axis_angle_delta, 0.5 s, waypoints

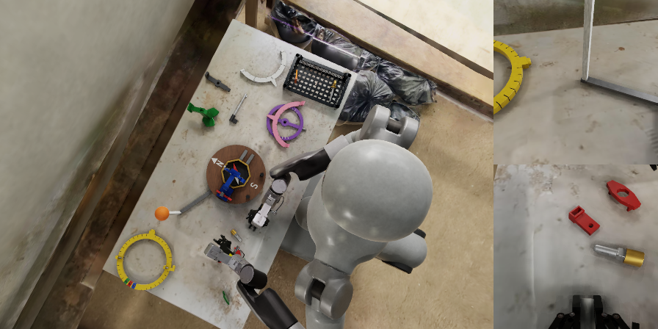R 205 180 16, 9 80 -60, 99 -12 0, 13. L 315 302 80, 69 -9 -72, -13 -99 0, 15. Camera 256 127 1434, 6 -12 -99, -91 -42 0

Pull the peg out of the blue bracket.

right position: -0.1 -0.6 0.5; rotation: 0.02 -0.12 -0.99 0.4; gripper: 2.8
left position: 2.0 2.0 0.6; rotation: 0.65 0.22 -0.72 9.9; gripper: 3.1
